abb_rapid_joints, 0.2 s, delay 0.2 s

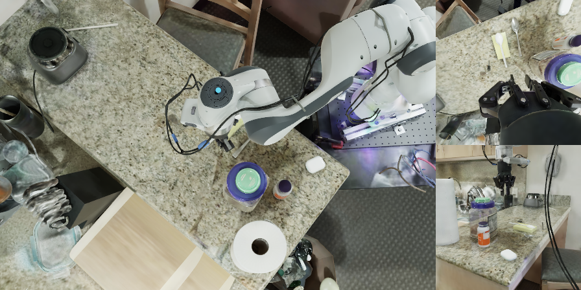R joints 20 11 0 -92 0 103 -11, 587 211 201, 0 -2 -100, -50 87 -2, 35. Camera 601 573 1401, -1 -27 -96, -100 4 0
MoveAbsJ [19.9,11.1,0.0,-91.6,-0.1,102.9,-11.2], vmax, fine, tool0;
g_MoveTo 35.4;

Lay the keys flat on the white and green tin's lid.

MoveAbsJ [16.9,15.5,-1.5,-91.3,1.1,107.1,-14.5], vmax, fine, tool0;
g_MoveTo 35.3;
